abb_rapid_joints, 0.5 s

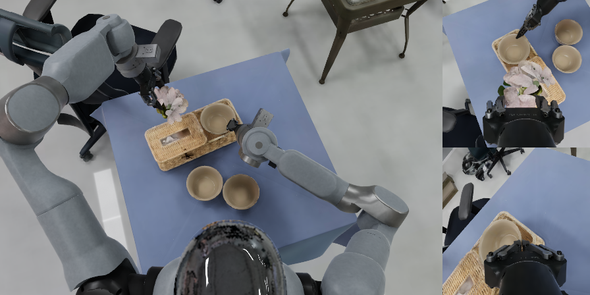R joints -22 63 -37 98 116 -1 65, 563 -4 93, 58 23 -79, -28 -84 -45, 4. L joints 128 58 -61 -69 -62 6 63, 573 215 231, -2 -28 -96, -100 5 0, 62. Camera -28 8 1307, 38 2 -92, 4 -100 -1
T_ROB_R: MoveAbsJ [-22.1,62.9,-36.7,98.5,115.6,-0.7,64.8], vmax, fine, tool0;
T_ROB_R: g_MoveTo 3.6;
T_ROB_L: MoveAbsJ [128.0,58.4,-60.6,-68.7,-62.3,5.8,63.4], vmax, fine, tool0;
T_ROB_L: g_MoveTo 61.8;

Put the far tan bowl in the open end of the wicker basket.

T_ROB_R: MoveAbsJ [-23.2,63.4,-35.8,98.3,114.7,-1.2,65.1], vmax, fine, tool0;
T_ROB_R: g_MoveTo 0.2;
T_ROB_L: g_MoveTo 55.5;
